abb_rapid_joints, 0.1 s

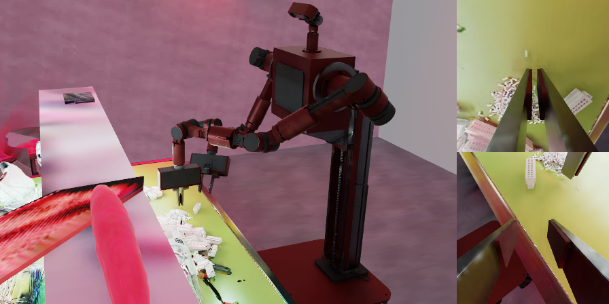R joints 112 -82 -109 -101 36 84 -28, 398 -104 36, 36 53 -77, 82 -57 0, 36. L joints -134 -125 141 -35 -18 85 33, 519 -47 29, 0 -5 -100, -100 -1 0, 5. Camera 952 1673 878, -33 -88 -34, -94 35 0
T_ROB_R: MoveAbsJ [112.3,-81.9,-109.3,-100.9,36.5,84.1,-28.0], vmax, fine, tool0;
T_ROB_R: g_MoveTo 36.3;
T_ROB_L: MoveAbsJ [-134.2,-125.1,140.5,-34.6,-17.7,85.2,33.2], vmax, fine, tool0;
T_ROB_L: g_MoveTo 5.5;

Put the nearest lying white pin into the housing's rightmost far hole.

T_ROB_R: g_MoveTo 36.7;
T_ROB_L: MoveAbsJ [-134.4,-125.7,140.4,-32.7,-17.8,83.8,33.4], vmax, fine, tool0;
T_ROB_L: g_MoveTo 4.2;
